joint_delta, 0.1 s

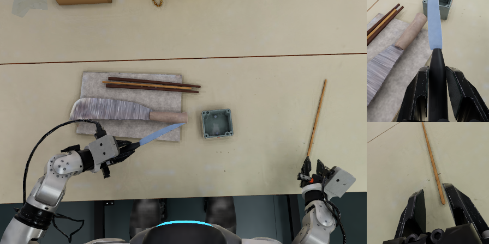R joints 21 -15 -49 -44 30 62 18, 183 -332 62, 80 -24 -55, -30 -95 -2, 25. L joints 7 77 4 -27 -46 20 -49, 219 137 94, 29 -76 -58, -93 -36 1, 20. Camera 148 4 850, 18 0 -98, -1 -100 0

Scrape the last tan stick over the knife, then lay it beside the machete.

R485504567600441394503496 L500500500500500500500480
